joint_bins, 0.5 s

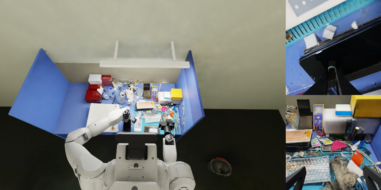R joints 31 -2 -2 125 -4 -27 0, 443 -234 151, 92 1 -38, 1 -100 -1, 89. L joints 38 42 -69 -97 -34 25 78, 480 132 29, -1 -1 -100, -90 44 1, 12. Camera 18 -21 1404, 48 0 -88, 2 -100 1

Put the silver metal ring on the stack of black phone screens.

128 128 128 128 128 128 128 252 128 128 127 127 128 128 128 17
